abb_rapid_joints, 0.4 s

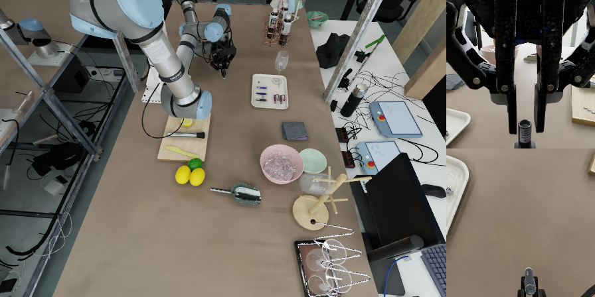R joints 23 -38 100 -110 103 -216, 350 18 173, 0 0 -100, -94 -33 0, 19. L joints -17 -115 -80 -187 -86 -12, 349 22 125, 30 -89 -35, -95 -32 0, 12. Camera 417 -1132 1011, -3 57 -82, 100 6 0
T_ROB_R: MoveAbsJ [22.8,-37.8,99.6,-109.9,103.4,-215.7], vmax, fine, tool0;
T_ROB_R: g_MoveTo 18.8;
T_ROB_L: MoveAbsJ [-16.8,-115.3,-80.2,-187.5,-85.8,-11.8], vmax, fine, tool0;
T_ROB_L: g_MoveTo 11.6;

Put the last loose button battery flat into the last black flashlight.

T_ROB_R: MoveAbsJ [24.1,-35.1,103.2,-116.3,104.2,-216.7], vmax, fine, tool0;
T_ROB_R: g_MoveTo 17.9;
T_ROB_L: g_MoveTo 0.0;
